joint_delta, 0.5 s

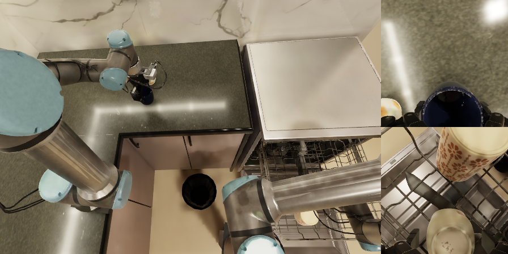R joints 17 -28 111 -162 -90 -38, 335 -668 563, -7 16 -98, 43 90 12, 88. L joints -86 -99 -126 -45 90 -81, 465 279 912, 0 0 -100, -100 -8 0, 76. Camera 33 -155 1662, 40 21 -89, 33 -94 -7

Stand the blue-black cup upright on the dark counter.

R501495499506500500445 L500498501497500500511
